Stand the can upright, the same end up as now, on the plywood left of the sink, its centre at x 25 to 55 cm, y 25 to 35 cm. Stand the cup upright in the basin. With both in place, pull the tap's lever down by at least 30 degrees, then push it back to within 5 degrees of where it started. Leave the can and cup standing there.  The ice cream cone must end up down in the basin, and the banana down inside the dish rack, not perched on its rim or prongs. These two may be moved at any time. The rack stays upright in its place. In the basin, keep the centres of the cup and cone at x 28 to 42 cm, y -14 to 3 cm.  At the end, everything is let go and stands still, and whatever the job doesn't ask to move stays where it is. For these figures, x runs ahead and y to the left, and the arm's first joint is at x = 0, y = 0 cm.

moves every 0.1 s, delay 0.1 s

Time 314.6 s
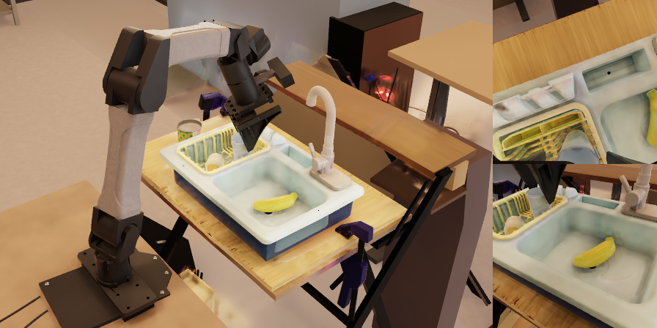C534 R496678538533594509529499404071

R497500498
R499497500
R499496500
R500496500
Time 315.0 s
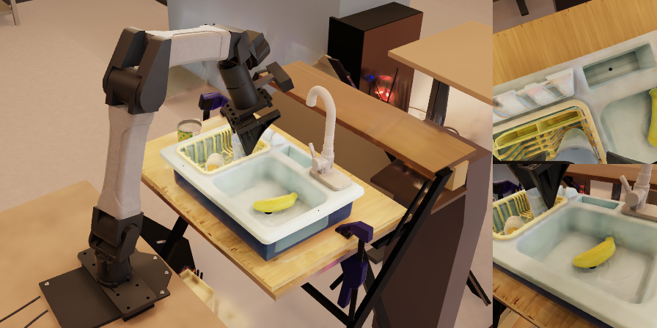C534 R495679537532594509531499405071

R500496500
R500496500
R500497500
hold
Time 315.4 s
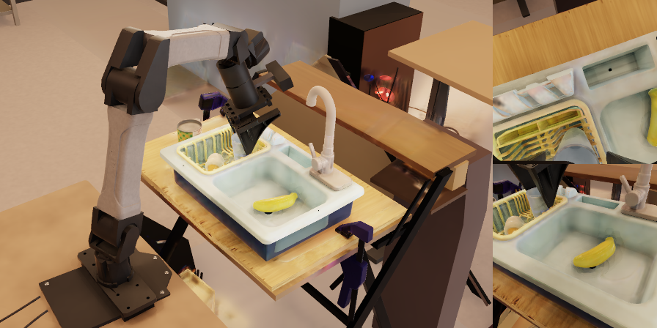C534 R495678537533594510531500405071

hold
hold
hold
R500500500500500500460
R500501500500500500460
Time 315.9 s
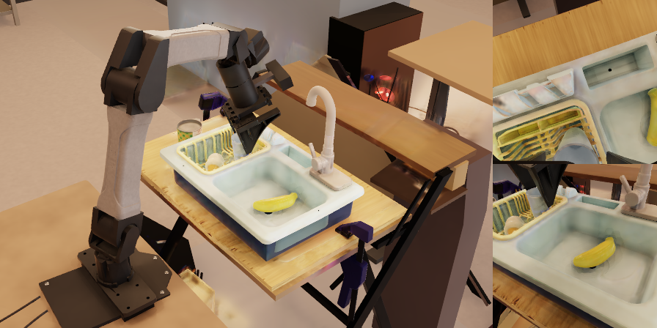C534 R495678537533594510531500405057

R500501500500500500460
R500501499499500500460
R500500499499500500460
R500500500499500500460
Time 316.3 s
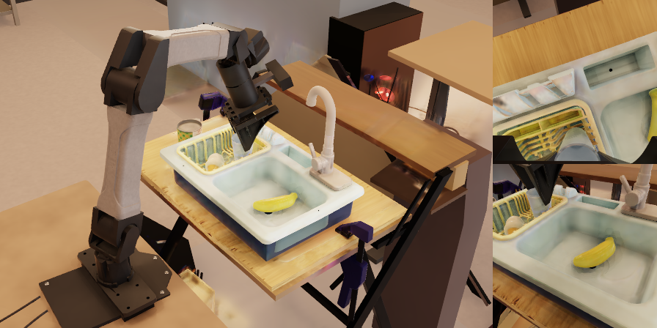C534 R495678537533594511531500405045

R502490502500500500490
R504480505501500499490
R506457506503500497490
R509439510506500494490
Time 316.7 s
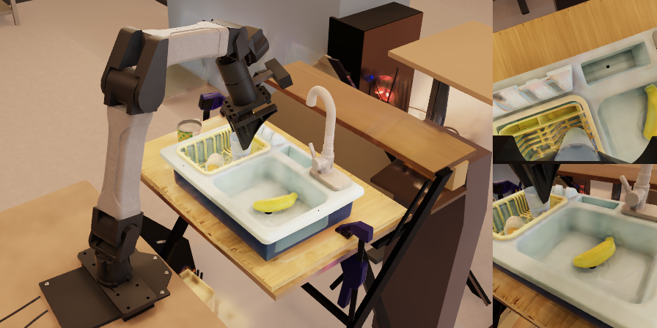C534 R494673537532594510531499405045

R508429500508504493490
R506428489508508493490
R500449459506518495490
R498464436506527494490
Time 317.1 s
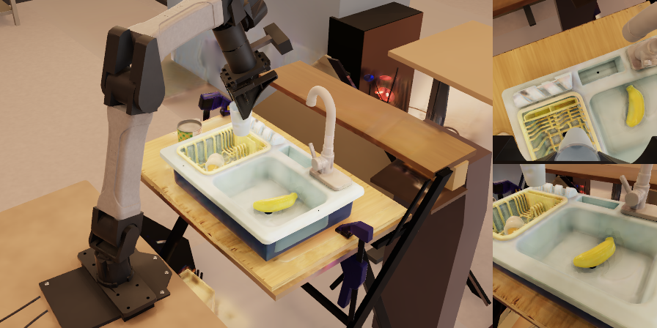C534 R494653533536592514527504404045

R494488426503530497490
R493507430500529499490
R496531455497522502490
R501545475496515503490
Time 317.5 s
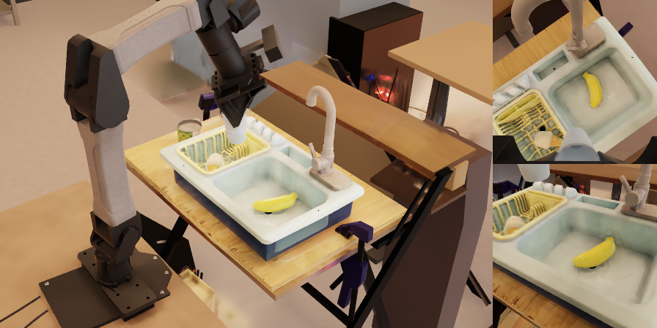C534 R491651509541591506500507400045

R502552490496509504490
R501553494496506505490
R501549496496504504490
R502548497497504503490
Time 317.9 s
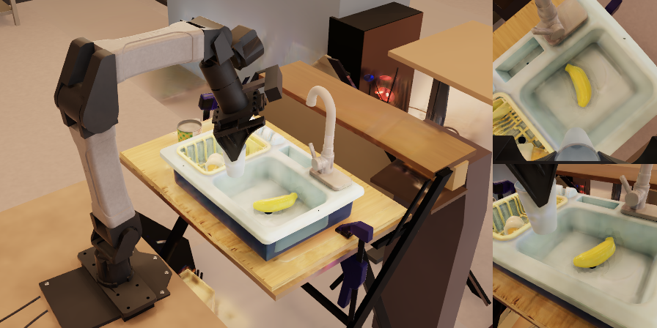C534 R491669507537593500495503400045

R502540498497503503490
R502534498497503503490
R504527501497503503490
R506526503497503503490
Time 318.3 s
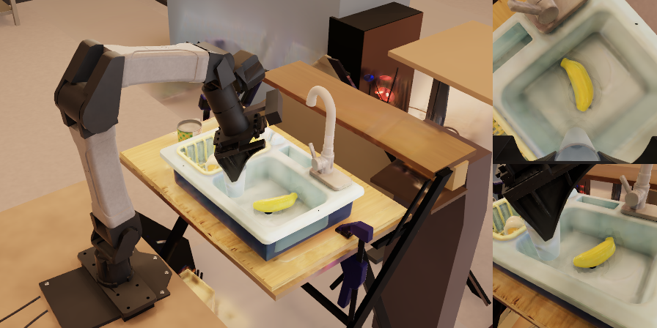C534 R491678507537593500494502400045

R504521502497503503490
R503515500498503502490
R502510499498503502490
R502508500498503502490
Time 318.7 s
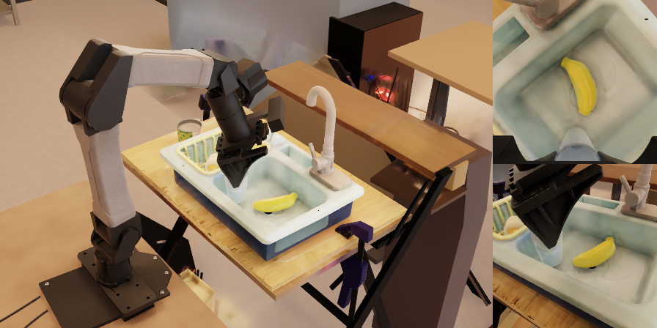C534 R492682508536593499494501400045

R502508500498503502490
R502508500498503502490
R502506500498502501490
R502503500
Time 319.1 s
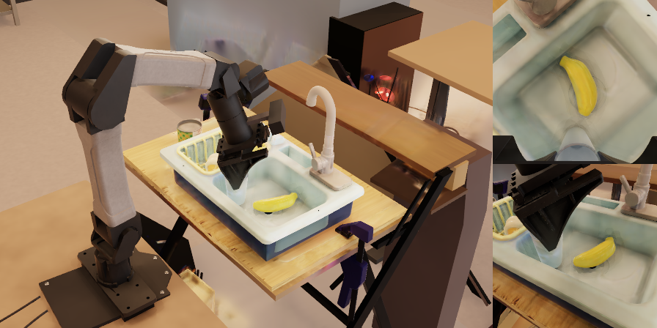C534 R492684508534594497493500400045

R502501499
hold
hold
hold
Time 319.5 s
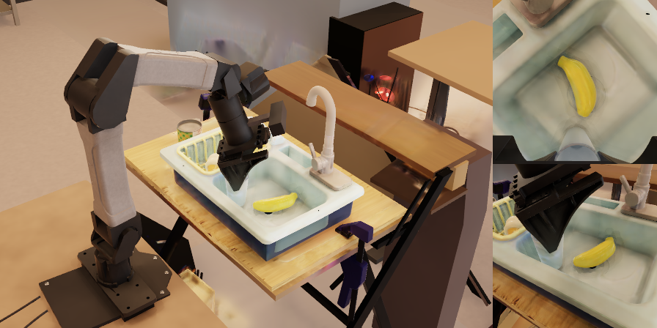C534 R492684508534594496492499400045

hold
hold
R502499502500500500519
R503499503500500500519
